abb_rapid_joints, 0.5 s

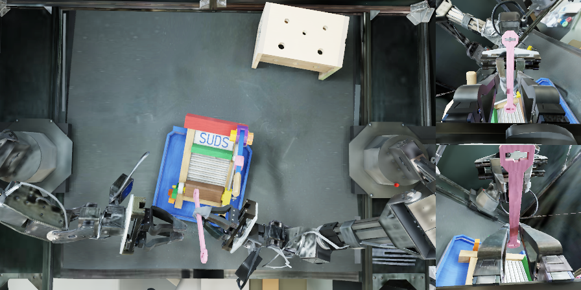R joints 33 23 32 51 -76 -68, -118 26 186, 28 95 14, 68 -30 67, 11. L joints -31 -15 47 -65 -28 -81, -146 61 234, -9 -95 -31, -67 29 -68, 24. Camera -4 -1 859, 5 -2 -100, 1 -100 2
T_ROB_R: MoveAbsJ [32.8,23.0,32.4,50.9,-76.4,-68.1], vmax, fine, tool0;
T_ROB_R: g_MoveTo 11.4;
T_ROB_L: MoveAbsJ [-31.3,-14.6,47.4,-64.5,-28.5,-81.2], vmax, fine, tool0;
T_ROB_L: g_MoveTo 24.2;

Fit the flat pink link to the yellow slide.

T_ROB_R: MoveAbsJ [38.5,14.1,41.2,57.9,-76.0,-67.0], vmax, fine, tool0;
T_ROB_R: g_MoveTo 0.0;
T_ROB_L: MoveAbsJ [-27.8,-18.0,50.5,-57.4,-31.1,-75.9], vmax, fine, tool0;
T_ROB_L: g_MoveTo 29.0;
